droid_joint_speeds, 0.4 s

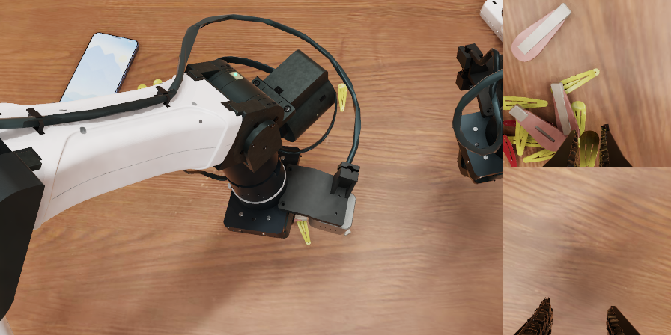R joints 2 90 62 -55 -3 -12, 303 -232 97, 15 4 -99, 28 -96 0, 35. L joints -41 106 69 -46 8 57, 241 -1 48, -2 -17 -98, -99 16 -1, 12. Camera -6 -24 699, 44 8 -90, 7 -100 -6

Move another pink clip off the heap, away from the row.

[0.28, 0.03, -0.03, 0.05, 0.10, 0.82, 0.62, 0.24, 0.06, 0.09, -0.02, -0.07, -0.46, 1.00]
